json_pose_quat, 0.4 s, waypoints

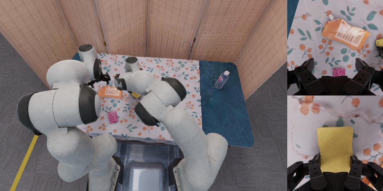R 549 105 26, -1 0 -100, -67 75 0, 53. L 476 314 187, 0 -1 -100, 32 -95 0, 85. Camera -136 12 1105, 51 2 -86, 3 -100 0
{"right": {"position": [0.549, 0.105, 0.026], "rotation": [0.003, 0.357, -0.934, 0.000], "gripper": 0.053}, "left": {"position": [0.476, 0.314, 0.187], "rotation": [0.003, 0.987, 0.163, -0.001], "gripper": 0.085}}

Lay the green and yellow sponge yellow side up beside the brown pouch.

{"right": {"position": [0.550, 0.106, 0.026], "rotation": [0.002, 0.357, -0.934, -0.001], "gripper": 0.085}}
